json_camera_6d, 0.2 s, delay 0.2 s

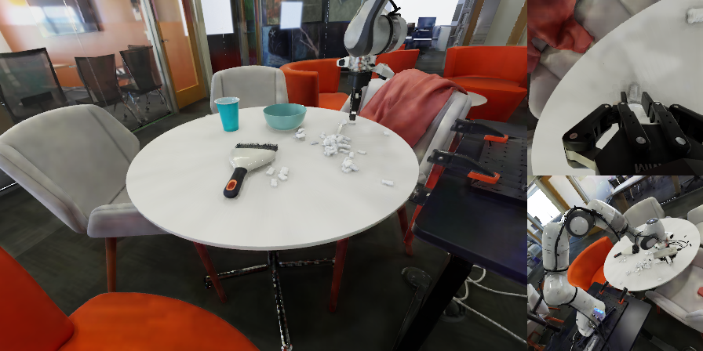R 346 -232 907, 6 84 54, -28 53 -80, 28. Camera 347, -6 -84 -54
{"arm": {"position": [0.346, -0.232, 0.907], "rotation": [0.958, 0.106, -0.268, -0.282, 0.531, -0.799], "gripper": 0.028}}

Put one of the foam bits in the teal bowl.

{"arm": {"position": [0.346, -0.222, 0.913], "rotation": [0.943, 0.138, -0.302, -0.328, 0.527, -0.784], "gripper": 0.028}}
